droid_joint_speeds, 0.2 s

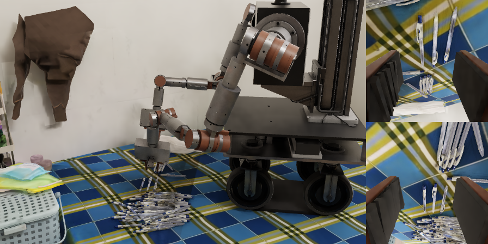R joints -71 88 93 -76 17 87 94, 499 -198 154, 9 27 -96, -99 -7 -11, 40. L joints -111 -94 141 -71 -20 63 -151, 452 46 127, 11 -38 -92, 99 4 10, 40. Camera 79 1705 952, 13 -93 -34, -99 -14 0

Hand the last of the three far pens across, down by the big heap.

done
